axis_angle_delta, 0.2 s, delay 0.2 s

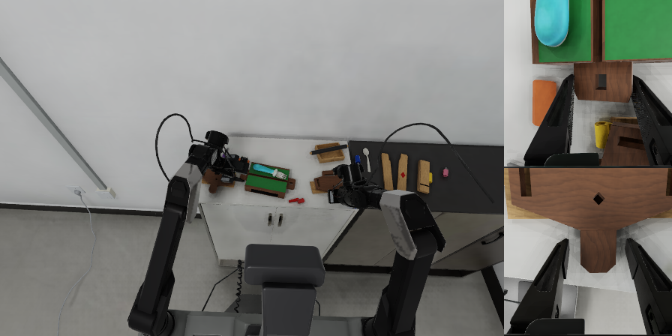R 418 -240 27, 51 6 -86, 10 -99 -1, 49. L 499 101 24, 19 -62 -76, -91 18 -37, 44. Camera -84 50 927, 56 2 -83, 3 -100 0

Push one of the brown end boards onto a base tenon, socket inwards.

right position: 0.0 0.0 -0.4; rotation: -0.35 0.55 0.76 0.4; gripper: 0.0
left position: 0.0 0.0 0.0; gripper: 0.0
